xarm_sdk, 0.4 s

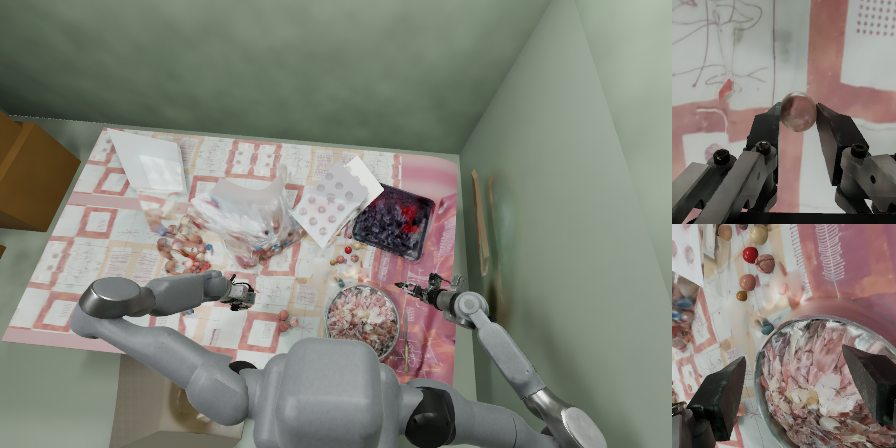R 369 -235 226, 33 54 -77, -17 -77 -61, 68. L 276 354 84, 0 -21 -98, -100 0 0, 23. Camera 64 6 1435, 41 2 -91, 10 -100 2
right.set_servo_cartesian([369.0, -235.5, 226.1, -141.7, -9.0, -19.8])
right.set_gripper_position(658)
left.set_servo_cartesian([276.3, 354.5, 84.3, -179.9, -11.9, -89.9])
left.set_gripper_position(225)

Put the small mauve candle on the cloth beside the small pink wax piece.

right.set_servo_cartesian([369.0, -235.6, 226.1, -141.7, -9.0, -19.8])
right.set_gripper_position(654)
left.set_servo_cartesian([256.6, 401.5, 68.3, -179.9, -11.8, -89.6])
left.set_gripper_position(0)
